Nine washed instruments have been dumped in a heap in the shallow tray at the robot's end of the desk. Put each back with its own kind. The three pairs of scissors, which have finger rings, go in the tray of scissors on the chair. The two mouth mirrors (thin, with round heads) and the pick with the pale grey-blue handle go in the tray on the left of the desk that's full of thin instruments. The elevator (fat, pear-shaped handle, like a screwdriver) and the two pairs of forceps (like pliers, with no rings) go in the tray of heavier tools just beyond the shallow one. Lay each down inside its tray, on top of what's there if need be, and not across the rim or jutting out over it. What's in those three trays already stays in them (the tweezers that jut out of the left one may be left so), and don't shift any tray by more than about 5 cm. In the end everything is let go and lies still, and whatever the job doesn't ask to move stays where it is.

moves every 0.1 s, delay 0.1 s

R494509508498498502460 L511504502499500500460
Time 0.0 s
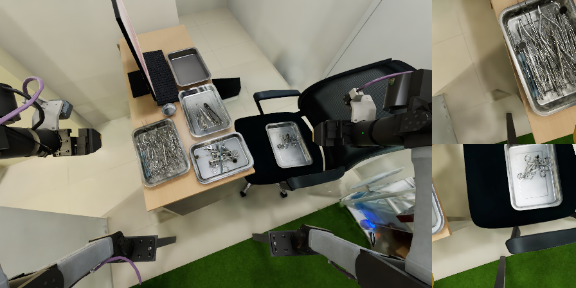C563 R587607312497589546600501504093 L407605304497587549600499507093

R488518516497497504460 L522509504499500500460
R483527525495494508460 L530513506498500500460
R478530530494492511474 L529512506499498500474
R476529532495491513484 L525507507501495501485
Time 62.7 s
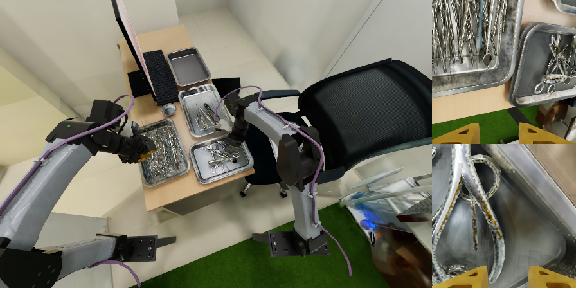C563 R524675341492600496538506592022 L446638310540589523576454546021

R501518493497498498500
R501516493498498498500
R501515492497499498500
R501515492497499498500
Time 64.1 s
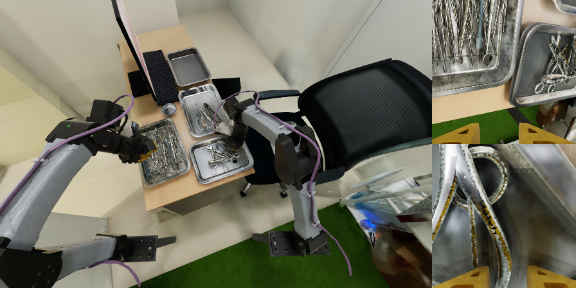C563 R524680340494600495537507593019 L446638310540589523576454546021

R500501498499500500492
R501501497499500500494
R500501496498500501495
R500501496498500501495
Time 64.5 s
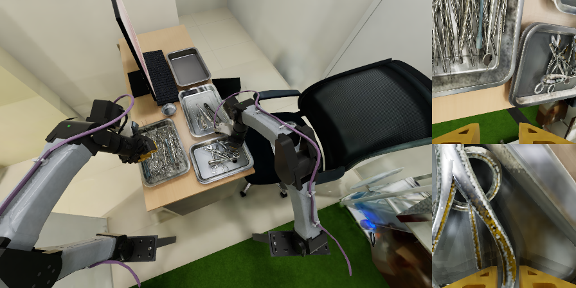C563 R524680341495600496537506593009 L446638310540589523576454546021

R500501496498500501495
R500501496498500501495
R500495496498500501506
R500490496
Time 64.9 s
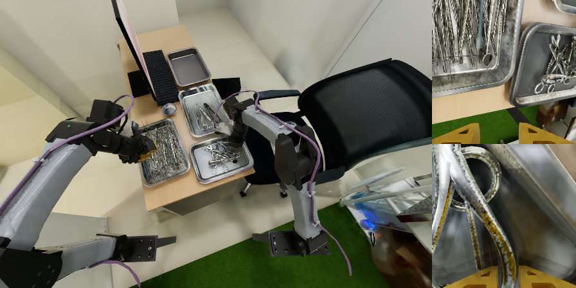C563 R524680341495600496537506593009 L446638310540589523576454546021

R499481495
R499472495
R496459492
R492447493
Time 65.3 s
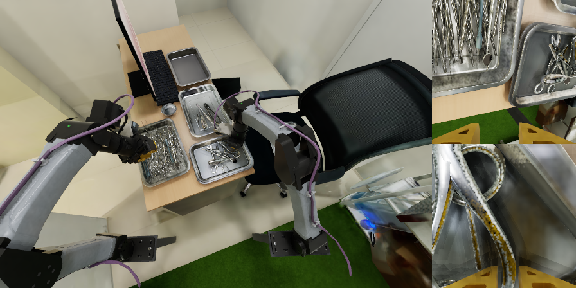C563 R525678340496600493537508593009 L446638310540589523576454546021

R487436491502500503500
R485429487502500503500
R487429484502501503500
R488427485503503503500
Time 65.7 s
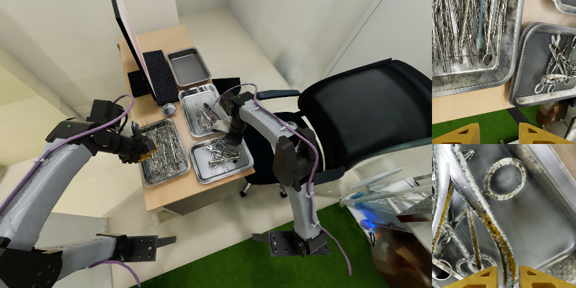C563 R521670338497600493534508594009 L446638310540589523576454546021

R494440488503504503500
R499452490502504503500
R503462493502504503500
R502465496503503503500
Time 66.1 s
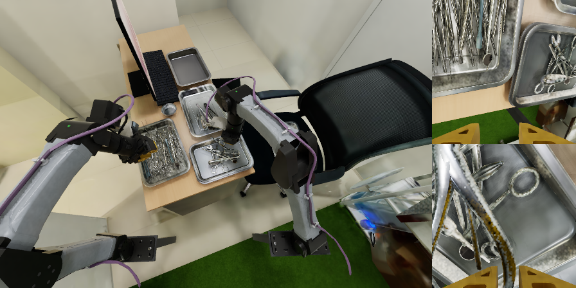C563 R518662336497600492534508594009 L446638310540589523576454546021

R501465498504503504500
R500465499504503504500
R500468500505503504500
R500476500504502504500
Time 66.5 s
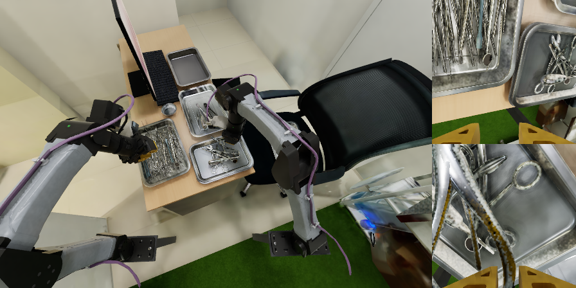C563 R519657335497600493535507593009 L446638310540589523576454546021

R500489499501501502500
hold
R498506500
R499508501
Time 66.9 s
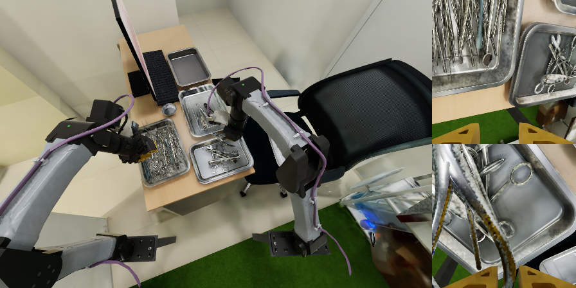C563 R519651335494600497536505593009 L446638310540589523576454546021

R498508501
R498508501
R498508501
R499508502
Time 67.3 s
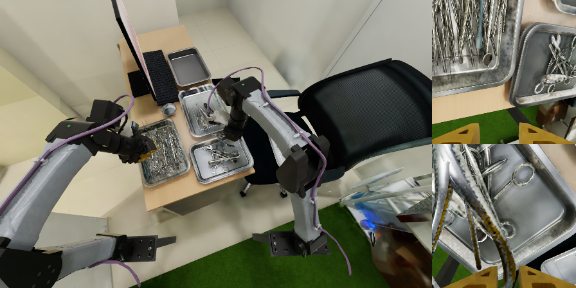C563 R518651335493600496536506593009 L446638310540589523576454546021

R500507502
R500505501
hold
hold
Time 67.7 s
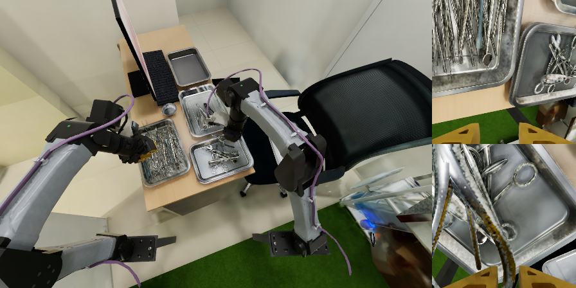C563 R518653335494600495536507593009 L446638310540589523576454546021

hold
R494501515505498501500
R488502529510496502500
R483503542515494502500
R483504547519492500500
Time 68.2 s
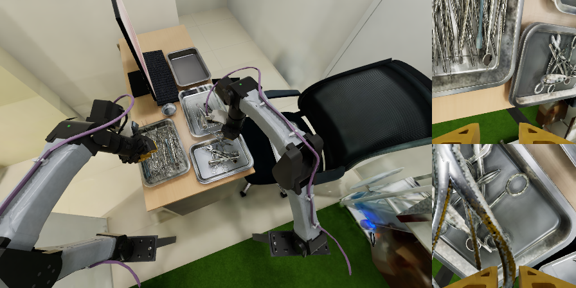C563 R515653340491600500535503594009 L446638310540589523576454546021

R488503542518492499500
R488502545521491498500
R486501548524490498500
R488500541521492498500
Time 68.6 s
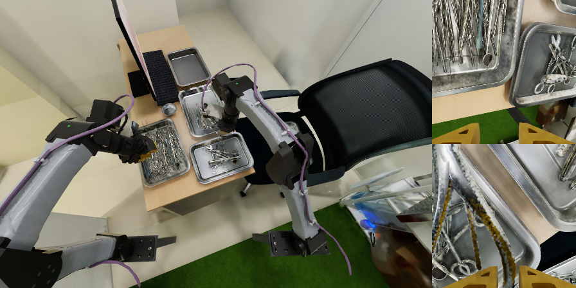C563 R512655349490599511529492595009 L446638310540589523576454546021

R485500544523491497500
R483501548526490497500
R485500541522492497500
R485502543524492497500
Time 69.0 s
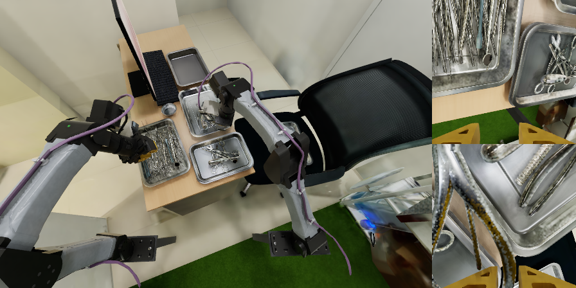C563 R508656359488596527521476595009 L446638310540589523576454546021

R485507546525492496500
R483513550526492495500
R482514553528492495500
R482518552527493495500
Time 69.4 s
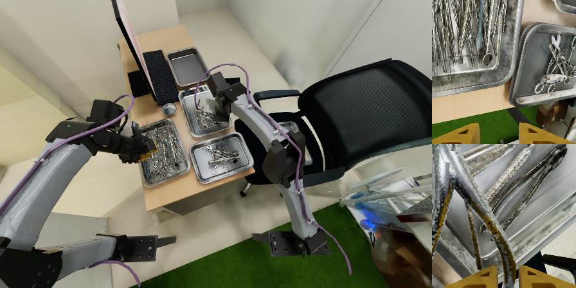C563 R504658369487590542513459590009 L446638310540589523576454546021

R485519547524495495500
R487513540521496496500
R490510533517498497500
R492506528515499498500
